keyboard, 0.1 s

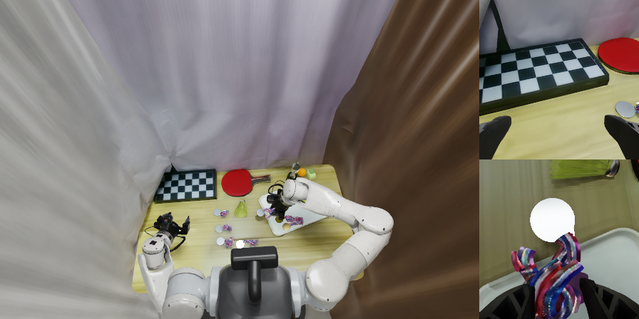R 154 1244 507, -33 94 2, 5 -1 100, 33. L -286 1167 449, 18 57 80, 98 0 -22, 82. Camera 1319, -1 84 54, 100 1 0

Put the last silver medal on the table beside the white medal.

R> a20 f1 s14 x33
